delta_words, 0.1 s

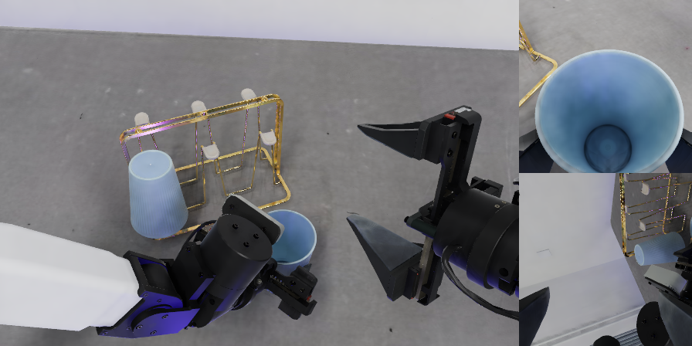R 91 327 274, -64 26 73, -2 93 -36, 87. L 30 557 338, 51 58 64, 78 0 -62, 72. Camera 622, 0 76 65, 100 0 0

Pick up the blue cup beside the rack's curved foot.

R right 0 tipaway 0 open 1 L right 0 tipaway 0 close 16
